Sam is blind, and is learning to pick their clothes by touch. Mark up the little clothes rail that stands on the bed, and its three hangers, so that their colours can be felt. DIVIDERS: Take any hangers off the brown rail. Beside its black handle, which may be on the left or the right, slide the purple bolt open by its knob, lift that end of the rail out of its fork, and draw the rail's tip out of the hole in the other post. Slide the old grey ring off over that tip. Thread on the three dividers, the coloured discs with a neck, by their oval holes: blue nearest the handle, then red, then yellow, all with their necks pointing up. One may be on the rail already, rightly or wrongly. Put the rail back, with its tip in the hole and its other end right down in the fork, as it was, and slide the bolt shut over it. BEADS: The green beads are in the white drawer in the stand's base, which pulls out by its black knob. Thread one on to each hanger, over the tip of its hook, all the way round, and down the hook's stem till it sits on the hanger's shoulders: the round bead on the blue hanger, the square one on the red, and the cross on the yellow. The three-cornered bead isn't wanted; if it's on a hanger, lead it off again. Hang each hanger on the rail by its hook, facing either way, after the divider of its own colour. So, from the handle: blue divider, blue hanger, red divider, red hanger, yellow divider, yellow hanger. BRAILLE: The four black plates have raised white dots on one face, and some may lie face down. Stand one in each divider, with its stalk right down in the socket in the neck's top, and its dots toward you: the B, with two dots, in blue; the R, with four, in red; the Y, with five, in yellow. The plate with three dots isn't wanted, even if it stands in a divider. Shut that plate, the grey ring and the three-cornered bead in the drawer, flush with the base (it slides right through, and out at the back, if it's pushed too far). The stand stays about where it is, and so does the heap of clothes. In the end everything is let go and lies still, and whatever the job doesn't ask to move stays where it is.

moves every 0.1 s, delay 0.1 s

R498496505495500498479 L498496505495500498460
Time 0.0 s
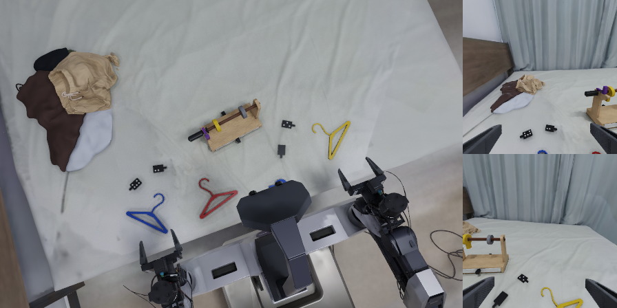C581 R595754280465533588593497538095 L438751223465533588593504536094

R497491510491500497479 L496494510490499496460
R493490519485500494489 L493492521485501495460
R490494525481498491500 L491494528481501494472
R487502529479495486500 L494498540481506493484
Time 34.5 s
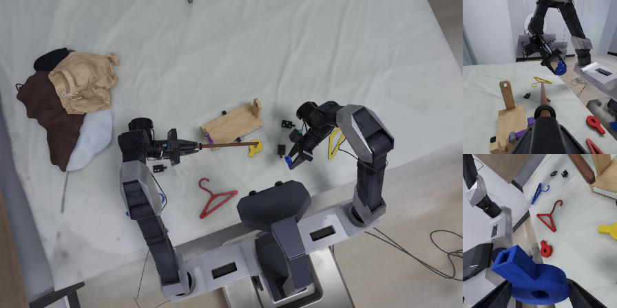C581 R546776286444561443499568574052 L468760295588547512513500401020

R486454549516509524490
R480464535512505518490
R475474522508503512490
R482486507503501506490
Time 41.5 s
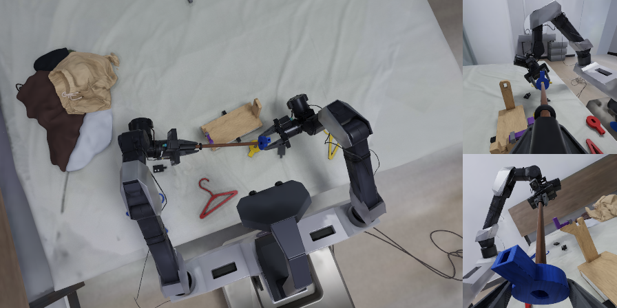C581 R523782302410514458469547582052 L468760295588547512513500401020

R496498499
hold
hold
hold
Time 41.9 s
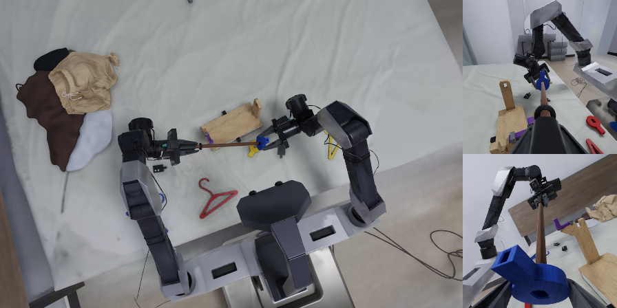C581 R522781302410514458469547582052 L468760295588547512513500401020

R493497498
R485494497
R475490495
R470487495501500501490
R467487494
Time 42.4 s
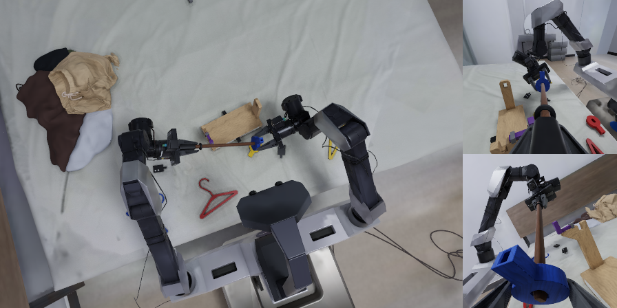C581 R515779301410514459470549582052 L468760295588547512513500401020

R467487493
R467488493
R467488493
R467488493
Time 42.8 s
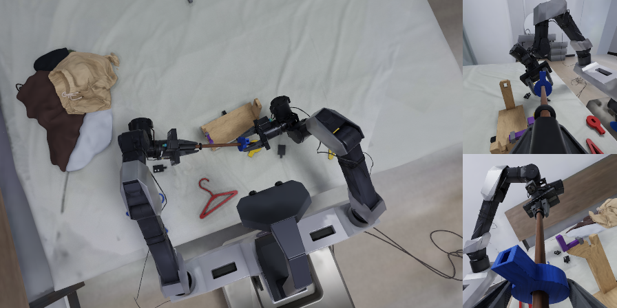C581 R502773299410514459470547583052 L468760295588547512513500401020

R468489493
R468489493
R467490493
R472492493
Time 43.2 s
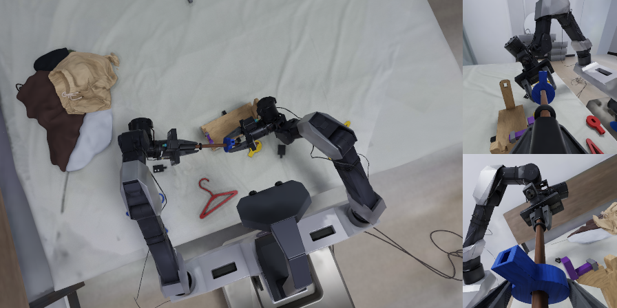C581 R490768298410514459470546583052 L468761295588547512513500401020

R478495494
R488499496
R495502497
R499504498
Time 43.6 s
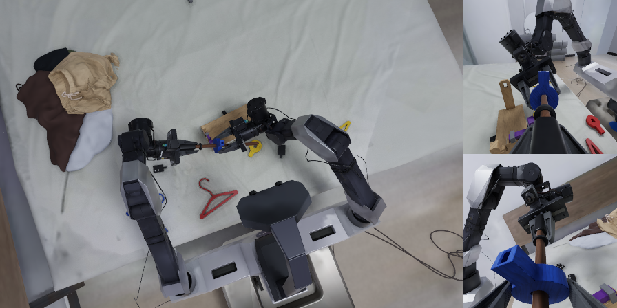C581 R483765296410513459469546583052 L468761295588547511513500401020

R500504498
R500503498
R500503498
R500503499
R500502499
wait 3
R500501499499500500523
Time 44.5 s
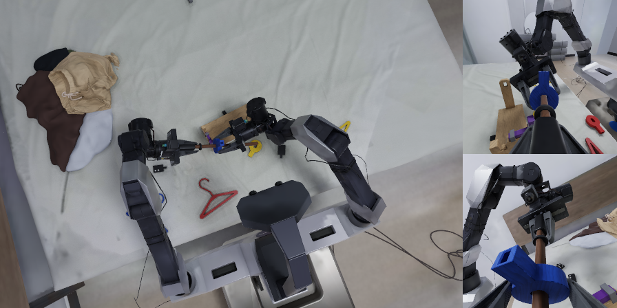C581 R482765296410513459469546583052 L468761295588547511513499401020

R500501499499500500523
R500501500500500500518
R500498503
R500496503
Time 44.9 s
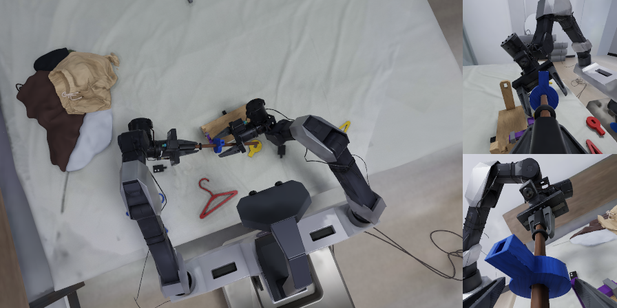C581 R482767295410514458469548582072 L468760295588546512513500401020

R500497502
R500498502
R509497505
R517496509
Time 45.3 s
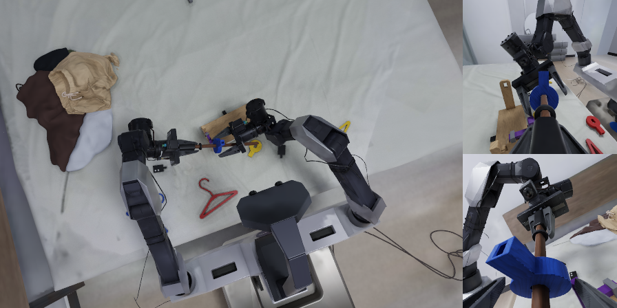C581 R483767295410514458469548582072 L468761295588547512513499401020

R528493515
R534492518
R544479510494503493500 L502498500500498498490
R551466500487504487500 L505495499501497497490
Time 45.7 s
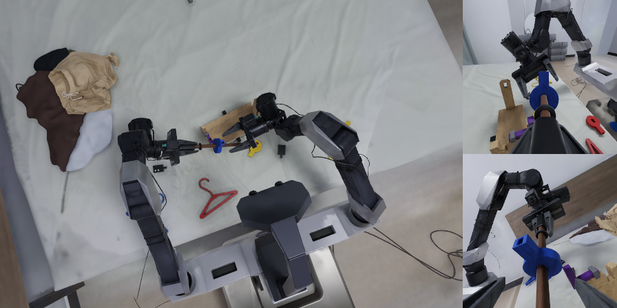C581 R493765299411515458470550581072 L468760295588546512514500401020

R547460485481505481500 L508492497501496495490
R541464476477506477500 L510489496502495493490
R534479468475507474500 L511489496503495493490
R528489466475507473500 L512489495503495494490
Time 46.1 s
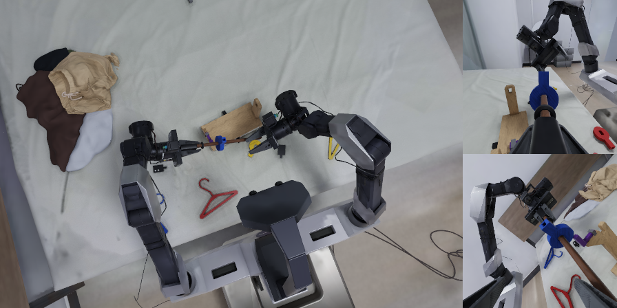C581 R511755293414529458496579562072 L470759295590540519521500402020

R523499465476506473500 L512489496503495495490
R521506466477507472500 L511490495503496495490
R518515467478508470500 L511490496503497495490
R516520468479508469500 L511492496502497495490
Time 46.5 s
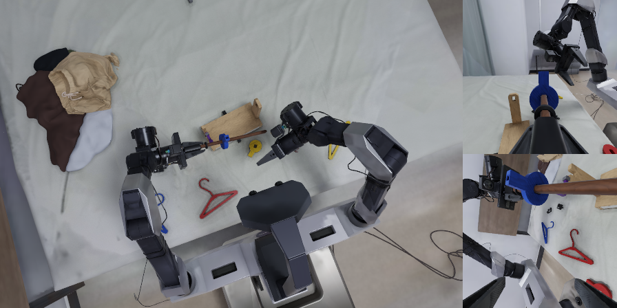C581 R520757280425547454538588528072 L474756294591532527529501404020

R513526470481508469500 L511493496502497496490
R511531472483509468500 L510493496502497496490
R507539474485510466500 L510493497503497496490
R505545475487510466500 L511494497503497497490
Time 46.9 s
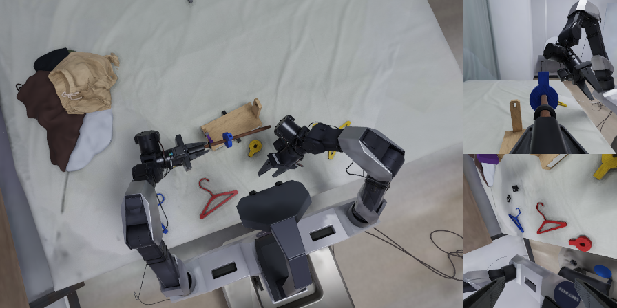C581 R525768270443565450576565497072 L477753294591526533534500406020

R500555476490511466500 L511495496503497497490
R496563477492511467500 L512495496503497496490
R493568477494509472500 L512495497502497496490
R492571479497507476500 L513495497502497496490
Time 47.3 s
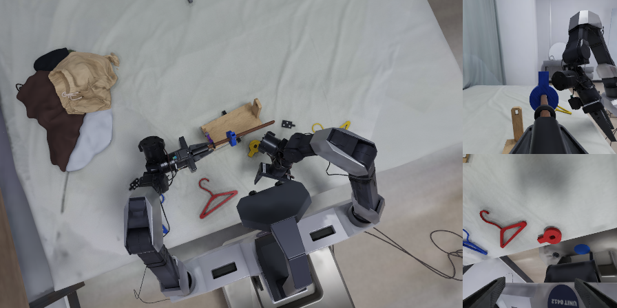C581 R525789262467579448594522474072 L481751294590520539540501408020

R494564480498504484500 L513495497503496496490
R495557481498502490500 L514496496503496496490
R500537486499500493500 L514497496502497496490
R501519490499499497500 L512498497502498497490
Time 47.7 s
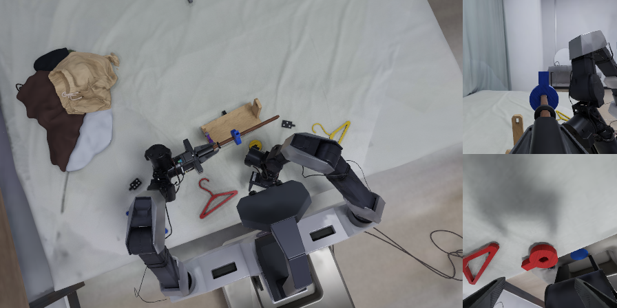C581 R523811256480583448595503468072 L486749293588514545545502411020

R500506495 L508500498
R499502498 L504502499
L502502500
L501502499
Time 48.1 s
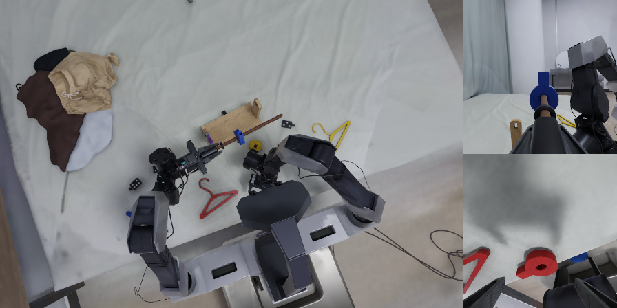C581 R523814255481583448595502468072 L488749293588511546546502411020

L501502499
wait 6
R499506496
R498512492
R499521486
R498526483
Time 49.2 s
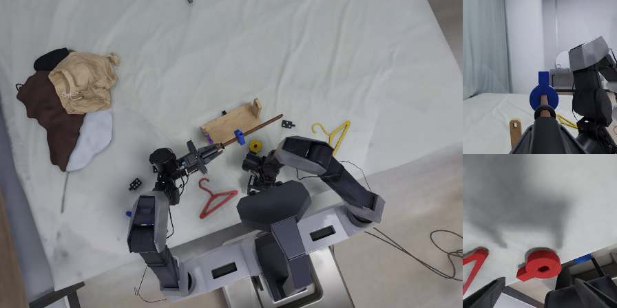C581 R521817253480583448594503467072 L488749293588511546546502411020

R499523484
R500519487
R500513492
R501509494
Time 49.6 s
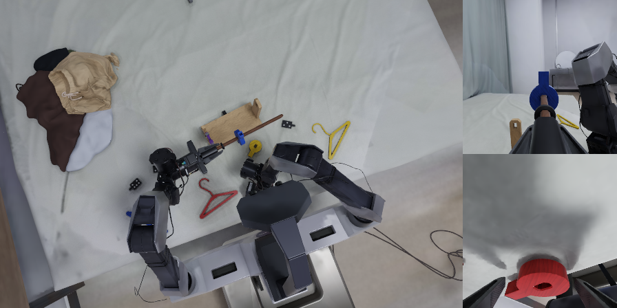C581 R520824248480583447595502468072 L488749293588511546546502411020

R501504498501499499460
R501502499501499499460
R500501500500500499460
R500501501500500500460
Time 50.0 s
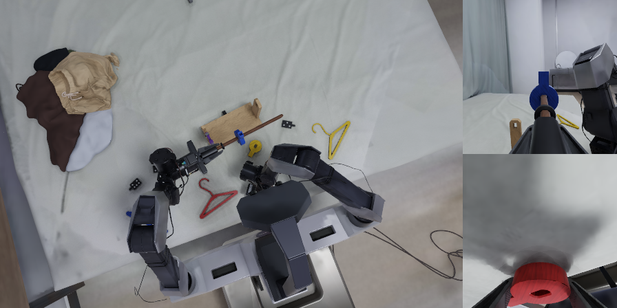C581 R520826246482583447595501468051 L488749293588511546546502411020

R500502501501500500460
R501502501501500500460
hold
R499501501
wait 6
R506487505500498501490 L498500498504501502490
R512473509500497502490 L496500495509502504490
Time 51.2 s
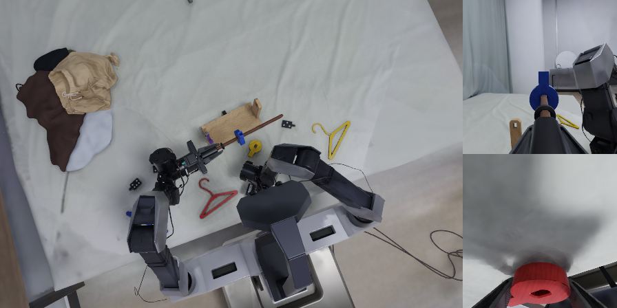C581 R521826246482583447595501469051 L488749292588511546546503411020

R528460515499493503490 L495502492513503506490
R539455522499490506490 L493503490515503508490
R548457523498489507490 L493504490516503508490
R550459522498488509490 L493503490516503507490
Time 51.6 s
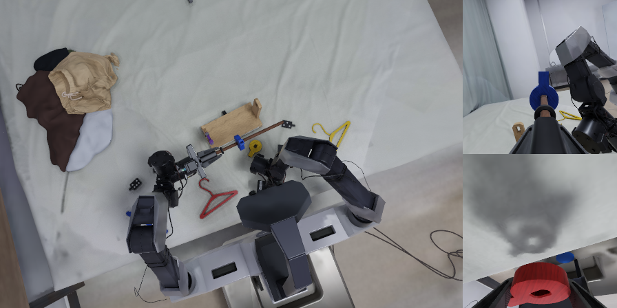C581 R533813251486582444598506484051 L487750289589511544541525412020

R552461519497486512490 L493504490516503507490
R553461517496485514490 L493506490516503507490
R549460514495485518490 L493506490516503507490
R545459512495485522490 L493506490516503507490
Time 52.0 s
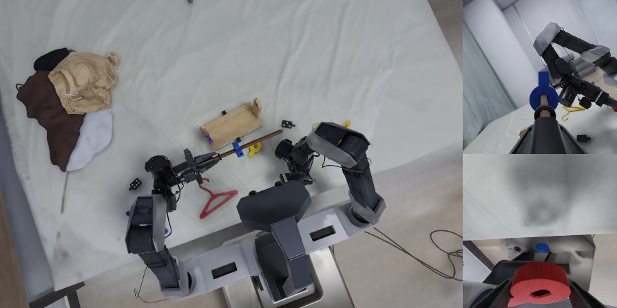C581 R554799257486576436596526509051 L485752285590509542532550420020

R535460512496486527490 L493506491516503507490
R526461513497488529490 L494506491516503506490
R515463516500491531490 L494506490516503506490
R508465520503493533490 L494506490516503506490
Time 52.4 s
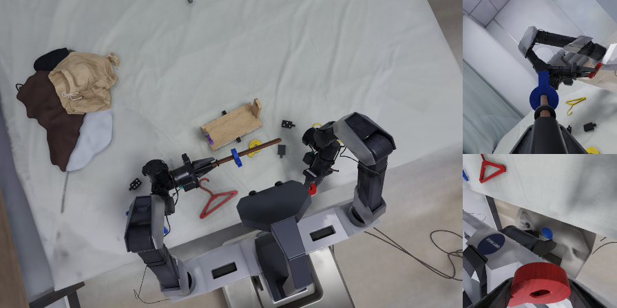C581 R567784261474564427572563529051 L483753281592508540522572434020

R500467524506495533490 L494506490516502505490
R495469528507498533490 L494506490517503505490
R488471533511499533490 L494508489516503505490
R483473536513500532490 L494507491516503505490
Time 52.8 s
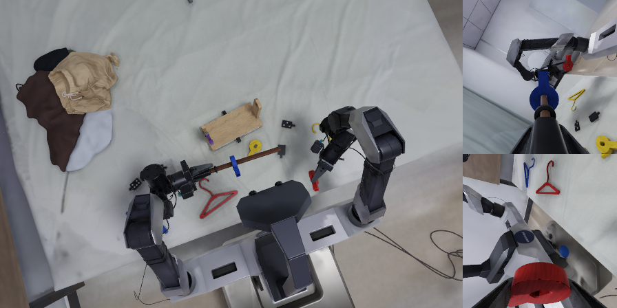C581 R566771270452552430529585543051 L482755276593505537513588454020

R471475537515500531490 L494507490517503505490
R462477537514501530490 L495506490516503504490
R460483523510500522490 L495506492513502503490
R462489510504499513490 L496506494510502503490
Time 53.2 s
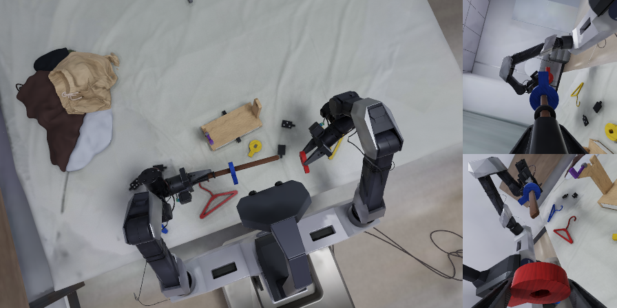C581 R554762285431540440493579561052 L480757273594502533506597477020

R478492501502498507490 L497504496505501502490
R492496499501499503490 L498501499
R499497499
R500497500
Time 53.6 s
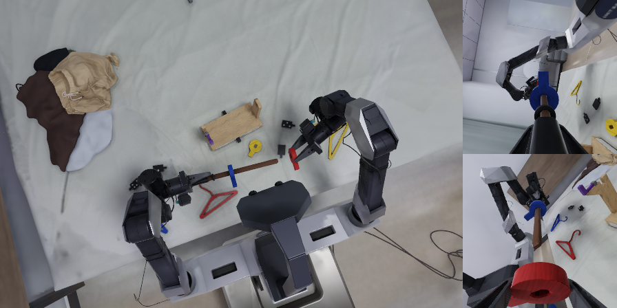C581 R546760286429536440485576564052 L479759271595502532503599483020

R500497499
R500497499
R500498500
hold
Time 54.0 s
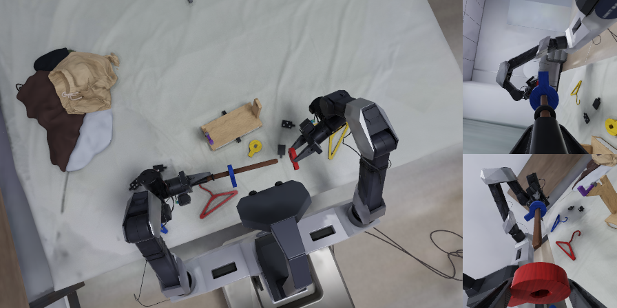C581 R546760287428536440485576564052 L479759271595502532503599484020

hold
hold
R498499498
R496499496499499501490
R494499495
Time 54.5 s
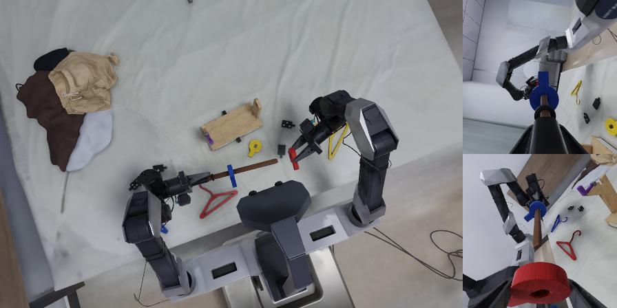C581 R546760286428535440485577563052 L479759271595502532503599483020

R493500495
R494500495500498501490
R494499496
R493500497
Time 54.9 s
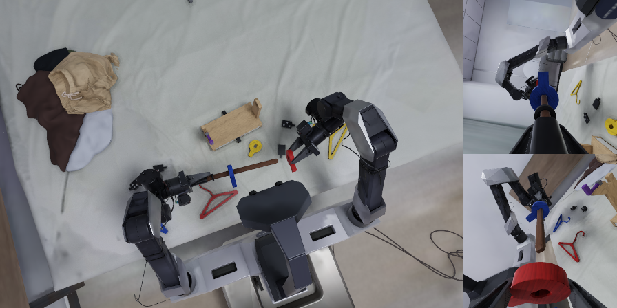C581 R544760285429534439484577562052 L479759271595502532503599483020

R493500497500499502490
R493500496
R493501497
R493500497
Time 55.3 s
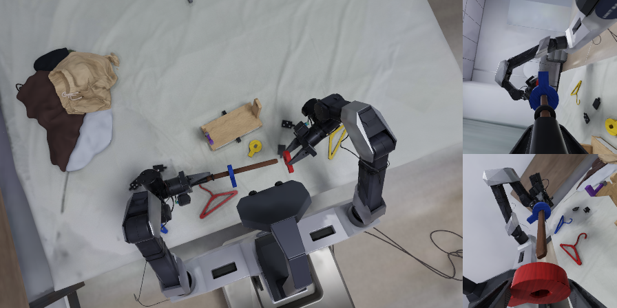C581 R541760284429533438482577561052 L479759271595502532503599483020

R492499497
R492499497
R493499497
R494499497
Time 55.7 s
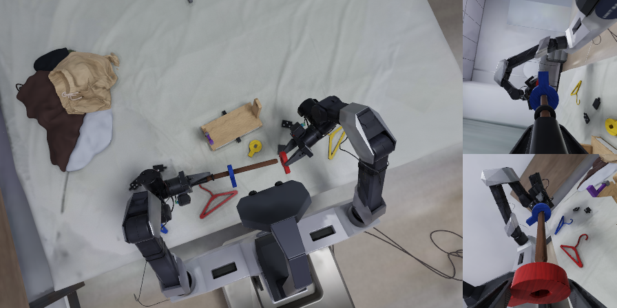C581 R538760283429533438482577561052 L479759271595502532503599483020

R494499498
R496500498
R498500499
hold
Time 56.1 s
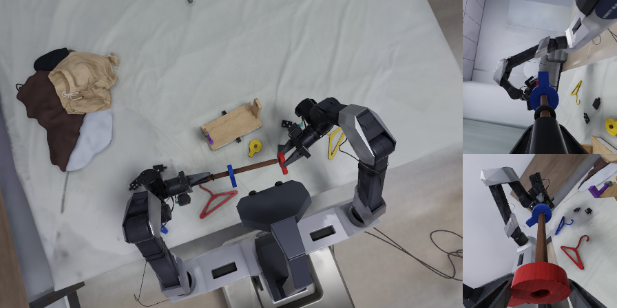C581 R536760283429533438482577562052 L479759271595502532503599483020

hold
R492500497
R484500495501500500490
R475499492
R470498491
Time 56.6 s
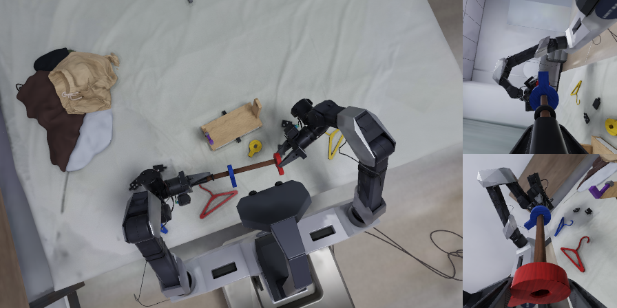C581 R532760282428533439483577561052 L479759271595502532503599483020

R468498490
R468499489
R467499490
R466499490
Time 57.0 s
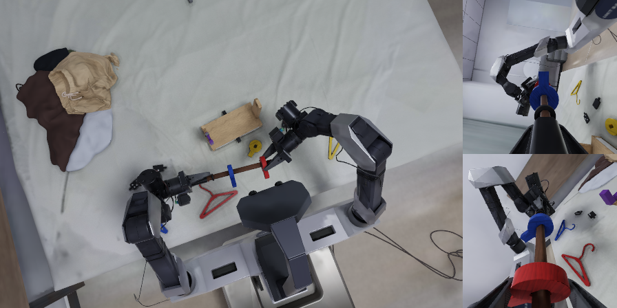C581 R520759279428534439484577562052 L479759271595502532503599484020

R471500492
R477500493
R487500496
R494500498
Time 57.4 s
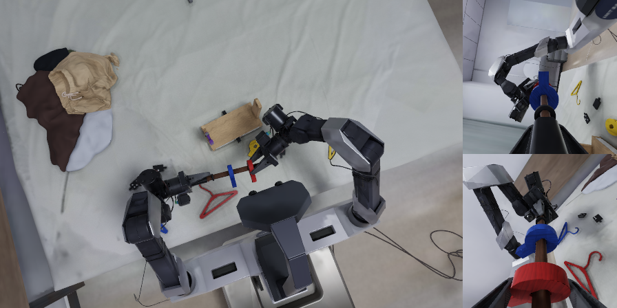C581 R510759276429534438482577562052 L479758271595502532503599484020

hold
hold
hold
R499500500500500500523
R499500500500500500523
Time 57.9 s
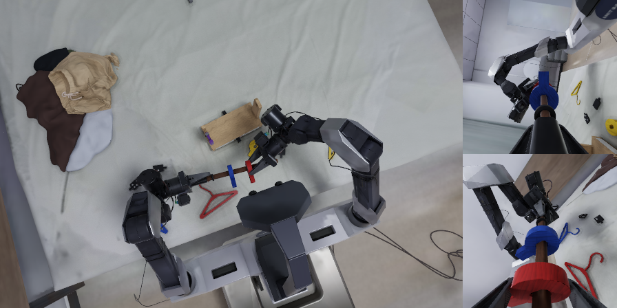C581 R509759276429533438482576562053 L479758271595502532503599484020

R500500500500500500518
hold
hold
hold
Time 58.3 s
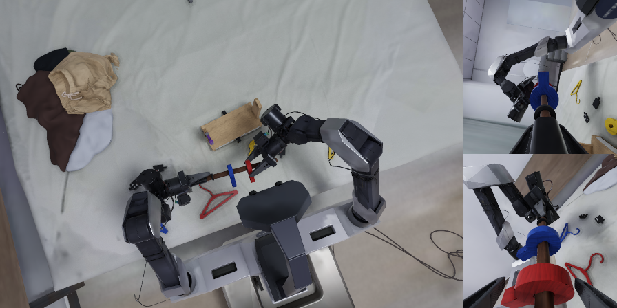C581 R509759276429533438482576562072 L479759271595502532503599484020

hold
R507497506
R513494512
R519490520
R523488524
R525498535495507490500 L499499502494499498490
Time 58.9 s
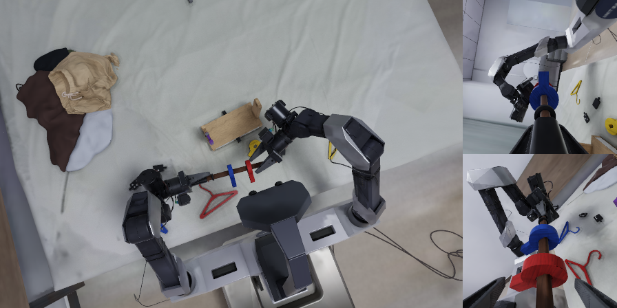C581 R515756279430533437481577561072 L479759271595502532503599484020

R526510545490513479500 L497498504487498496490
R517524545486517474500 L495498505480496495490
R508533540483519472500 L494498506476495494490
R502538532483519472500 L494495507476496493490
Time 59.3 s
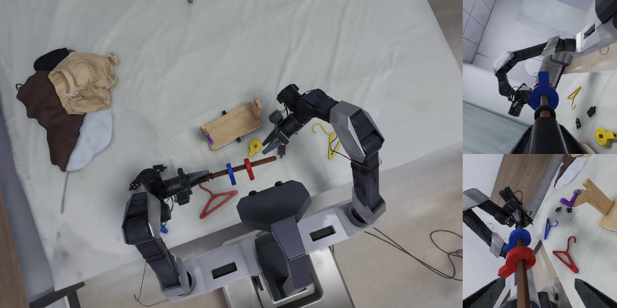C581 R522760295430544444515586549072 L478759272594504534511591460020

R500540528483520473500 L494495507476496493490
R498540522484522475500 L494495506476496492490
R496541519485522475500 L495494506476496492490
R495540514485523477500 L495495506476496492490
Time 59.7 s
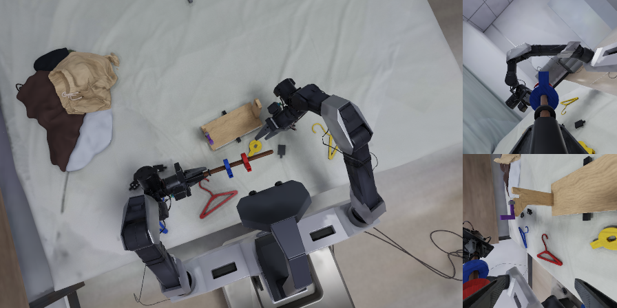C581 R522775305434557452558580515072 L476758274593507537523567429020

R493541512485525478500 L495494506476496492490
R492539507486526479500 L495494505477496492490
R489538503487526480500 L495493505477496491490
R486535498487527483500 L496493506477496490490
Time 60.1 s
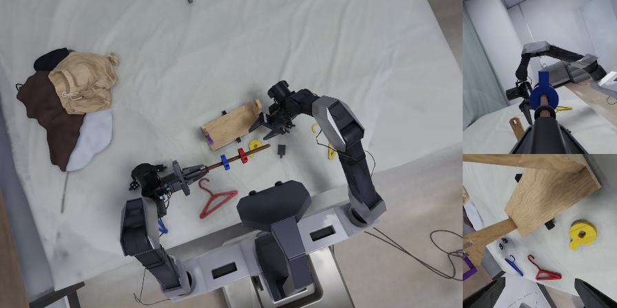C581 R519791311438569464578555471072 L475757276592509539534532411020

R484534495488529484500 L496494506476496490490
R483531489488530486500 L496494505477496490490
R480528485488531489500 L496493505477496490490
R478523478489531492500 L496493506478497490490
